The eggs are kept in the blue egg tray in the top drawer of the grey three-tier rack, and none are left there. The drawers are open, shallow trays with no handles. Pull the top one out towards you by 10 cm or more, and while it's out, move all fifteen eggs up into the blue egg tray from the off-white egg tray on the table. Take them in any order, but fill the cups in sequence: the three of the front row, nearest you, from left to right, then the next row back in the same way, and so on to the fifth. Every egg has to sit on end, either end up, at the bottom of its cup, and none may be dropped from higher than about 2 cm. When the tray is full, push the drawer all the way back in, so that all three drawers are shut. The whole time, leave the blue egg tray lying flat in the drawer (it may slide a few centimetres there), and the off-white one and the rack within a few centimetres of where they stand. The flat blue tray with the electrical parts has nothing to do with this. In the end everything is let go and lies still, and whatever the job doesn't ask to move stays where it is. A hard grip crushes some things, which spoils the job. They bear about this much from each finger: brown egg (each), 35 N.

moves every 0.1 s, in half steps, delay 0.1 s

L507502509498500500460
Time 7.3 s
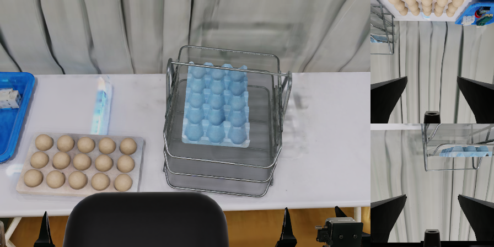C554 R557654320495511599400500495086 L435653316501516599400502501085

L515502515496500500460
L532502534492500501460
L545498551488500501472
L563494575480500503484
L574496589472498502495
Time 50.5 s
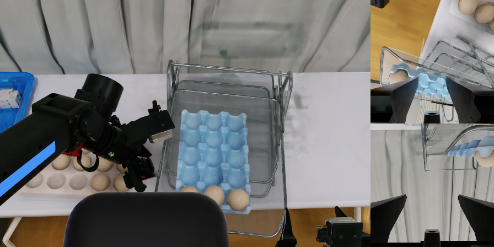C554 R557654320495511599400500495086 L483668348549585517459506591046

L399584541497468516500
L405594538497470516500
L411594538499472514500
L426584533501478512500
L438572528501484510500
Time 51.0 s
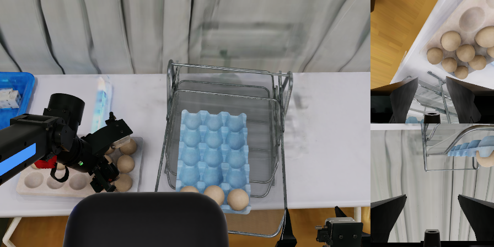C554 R557654320495511599400500495086 L461690356536591523439504579046

L461546519502490506500
L473530512502494504500
L487514507
L494506504
hold
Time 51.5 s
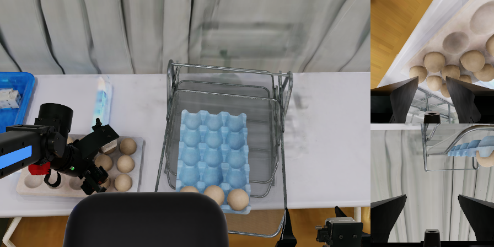C554 R557654320495511599400500495086 L455697359533591525435503576046

hold
hold
hold
hold
hold
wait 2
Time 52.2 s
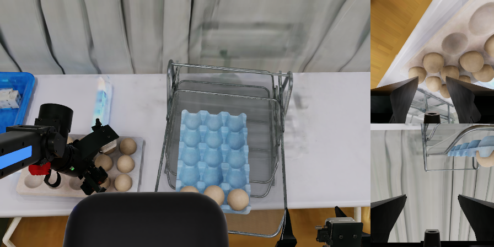C554 R557654320495511599400500495086 L455697359532591525435502576046

L500516500500500500508
L500532500500500500508
L500542498
L500540500
L502528504
L502518504
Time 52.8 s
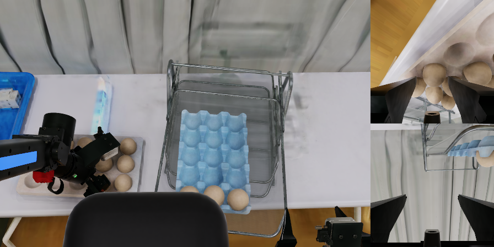C554 R557654320495511599400500495086 L455705359532591525435502576054

L500508502
hold
hold
hold
L500502498500500500494
L500502498500500500494
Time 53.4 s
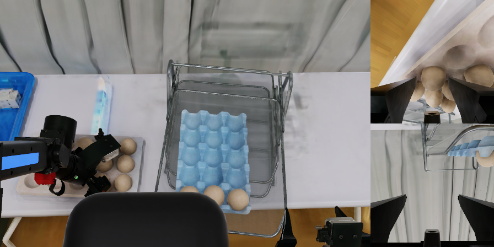C554 R557654320495511599400500495086 L455706359532591526435502576052

L500500500500500500488
L500500500500500500488
L500500500500500500488
L500500500500500500488
L500500500500500500494
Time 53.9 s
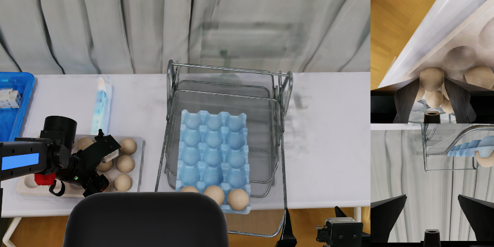C554 R557654320495511599400500495086 L455706359532591525435502576040

L500500500500500500494
L502486502500500500494
L502474504500500500504
L506438504
L510408505
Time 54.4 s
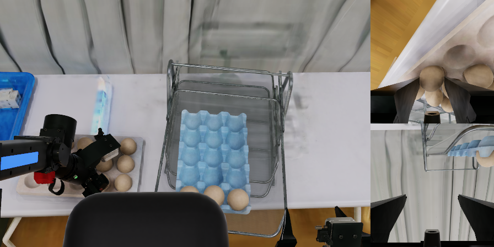C554 R557654320495511599400500495086 L455702358531592524435502576040

L537386493
L562380478
L584382468
L588384468498496500500
L593392466496494500500
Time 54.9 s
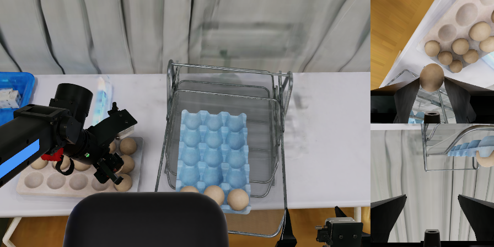C554 R557654320495511599400500495086 L470675355532591526436501577040

L594396468498494500500
L607418465
L617440464
L611472468
L596498475498494500500
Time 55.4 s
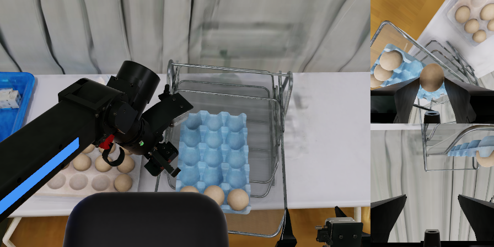C554 R557654320495511599400500495086 L498657347532591525436501577040

L561508486498492502500
L538502495502494500500
L516496503
L508492507
L504492506
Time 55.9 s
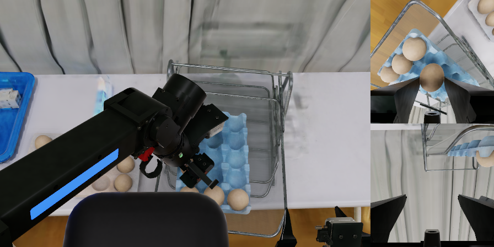C554 R557654320495511599400500495086 L507660344530592525434501575040

L502492506
L501492508
L502492506
L502494504
L502496504
L500496502
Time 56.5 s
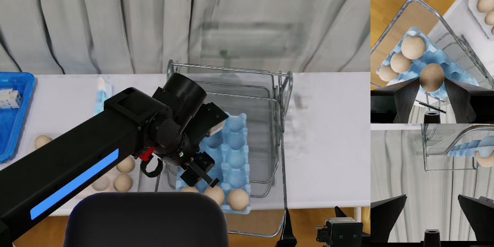C554 R557654320495511599400500495086 L507659345530592526434501575040

hold
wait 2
L500516500
L498534498
L498546498
L498548500
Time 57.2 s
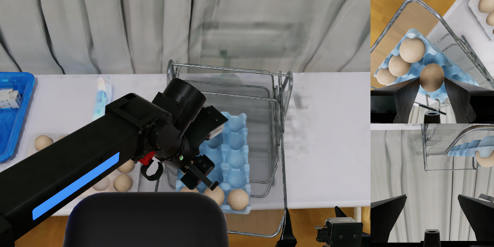C554 R557654320495511599400500495086 L507664344530592526434501575040

L500534504
L500526502
L500516500
L498512498
L498510498
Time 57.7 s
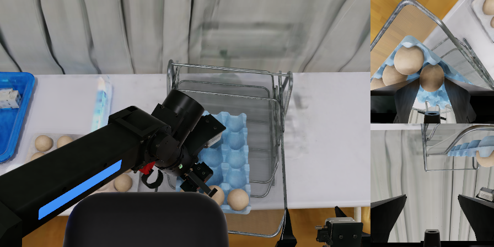C554 R557654320495511599400500495086 L507668345531591527433500575040

L498510498
L498508498
L498508498
L498506500
L500504500
hold
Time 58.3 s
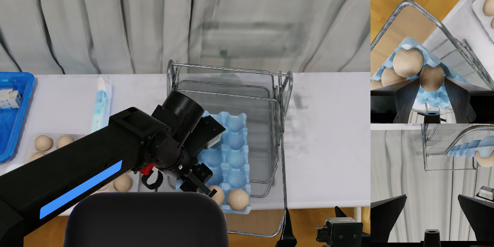C554 R557654320495511599400500495086 L507669345530591527433500574040

hold
hold
hold
L500500498498500500514
L500500498498500500507
hold
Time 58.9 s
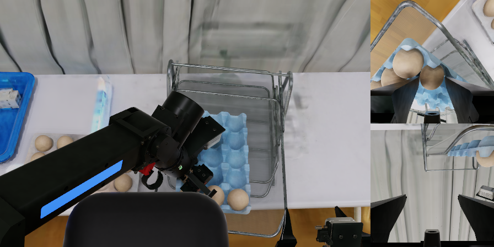C554 R557654320495511599400500495086 L507669344530592526433501575049

hold
hold
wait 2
L500490502
L502480504
L496456506
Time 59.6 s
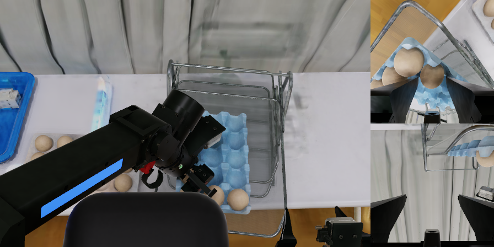C554 R557654320495511599400500495086 L507667345531592526433501575047

L488438505
L441460514500504500500
L400488519502508500500
L382528528502510500500
L392552529502514498500
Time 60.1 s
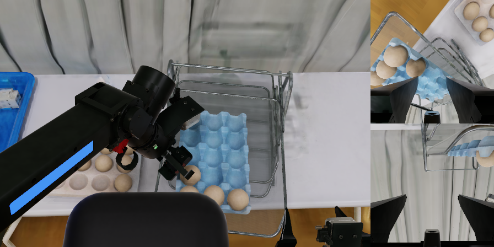C554 R557654320495511599400500495086 L491662350531592525434502575047

L414576528504516496500
L428590529506518496500
L448602528506516496500
L458610525506514496500
L473594520506512496500
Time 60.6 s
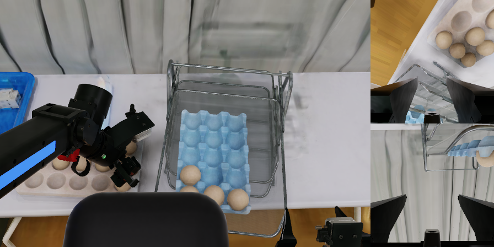C554 R557654320495511599400500495086 L473685356535591523441502581047

L479578519504510496500
L489548513504508496500
L494532506502506498500
L500514500
L502506498
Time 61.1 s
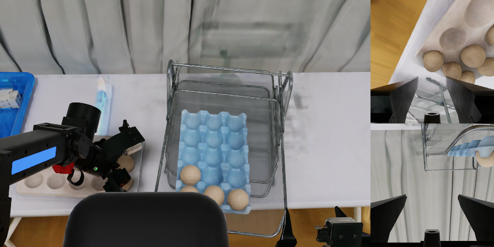C554 R557654320495511599400500495086 L469697359537590523444502583047

hold
L502502496
L500502496
L502502496
hold
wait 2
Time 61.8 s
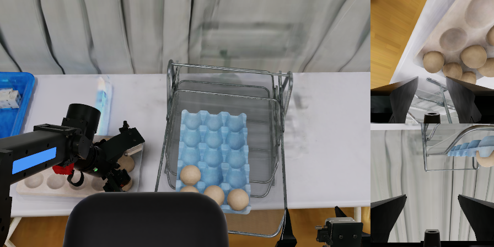C554 R557654320495511599400500495086 L469697358538590523445502584047

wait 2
L500514500500500500507
L500528500500500500507
L500536500
L500536502
L500526504
L500516502
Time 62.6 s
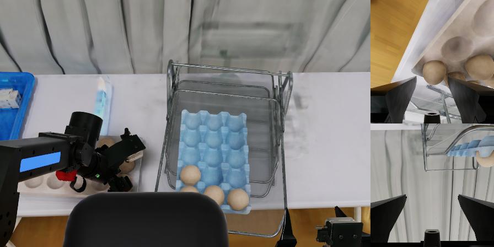C554 R557654320495511599400500495086 L469704358538590522445502584053

L500506502
hold
hold
hold
L498502500500500500494
L498502500500500500494
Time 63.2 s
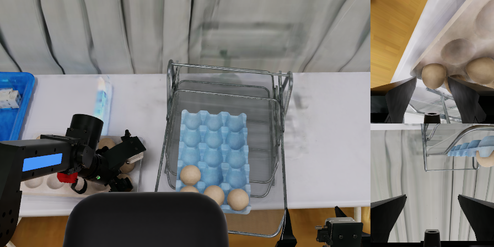C554 R557654320495511599400500495086 L469705358538590523445502584051

L498500500500500500488
L500500500500500500488
L500500500500500500488
L500500500500500500488
L500500500500500500494
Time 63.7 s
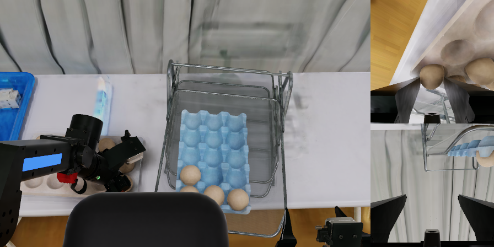C554 R557654320495511599400500495086 L469705358538590523445502584038

L500500500500500500494
L500488502500500500494
L502478502500500500504
L502446504
L504416506
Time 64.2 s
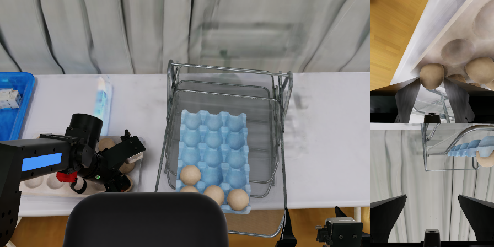C554 R557654320495511599400500495086 L469702358538590522445503584038

L516386501502504500500
L527372492500506500500
L543368483498508500500
L552372480498510500500
L566382476498510502500
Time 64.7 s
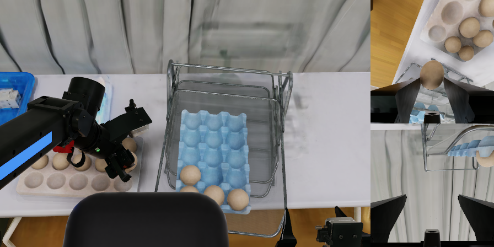C554 R557654320495511599400500495086 L477673358540589521451501587038

L578390477498510502500
L594410474498508502500
L606428471498508502500
L615466464496508504500
L617488462498506504500
